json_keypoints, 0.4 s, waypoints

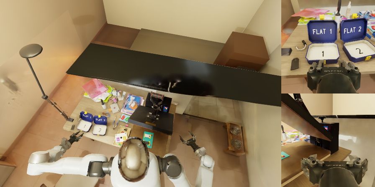R 305 -452 189, 89 38 -26, 39 -92 -1, 102. L 367 566 64, 75 -30 -59, -37 -93 0, 45. Camera -101 -20 1455, 56 -2 -83, -2 -100 1
{"right": {"points": [197.7, -497.0, 219.8, 281.1, -395.8, 189.6, 328.0, -508.2, 188.4]}, "left": {"points": [276.6, 601.5, 133.9, 355.2, 535.7, 63.5, 379.0, 596.3, 63.5]}}

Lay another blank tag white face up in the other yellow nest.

{"left": {"points": [276.6, 709.0, 114.2, 371.9, 667.6, 45.5, 377.3, 733.9, 45.4]}}
